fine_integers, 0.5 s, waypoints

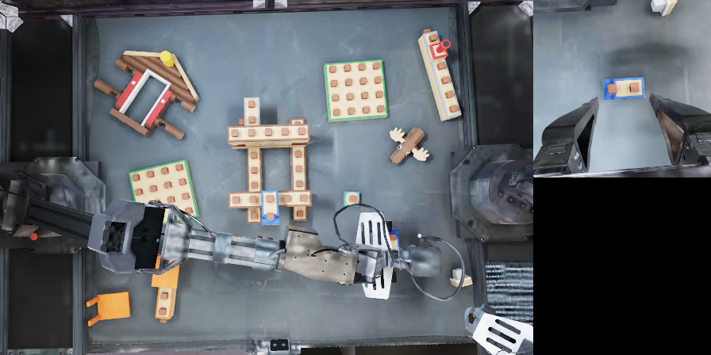R -218 -344 189, -1 0 -100, -50 -86 1, 57. L -102 -217 69, 1 -57 -82, -100 -1 0, 63. Camera -8 15 856, 7 1 -100, -3 -100 -1
-21803,-34369,18938,30277,-8207,-84,5729,-10174,-21742,6937,18917,-18616,5861,6343

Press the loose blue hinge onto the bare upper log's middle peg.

-21840,-34307,19019,30296,-8133,-75,5826,-9997,-22547,5737,18910,-18598,5912,6450
